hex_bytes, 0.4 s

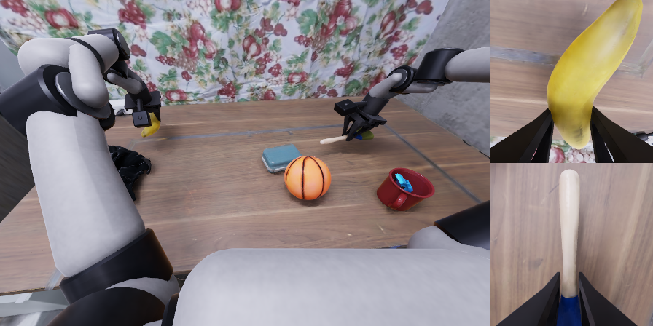R 335 342 456, -25 97 -6, -26 -1 97, 18. L -327 334 544, -8 96 25, -96 -1 -27, 35. Base. Camera 416, 0 72 70, 100 0 0

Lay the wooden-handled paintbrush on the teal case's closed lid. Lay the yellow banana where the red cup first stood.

83280F75D7F67F37EBFFF7A37BA7618077CD805FFF800800800
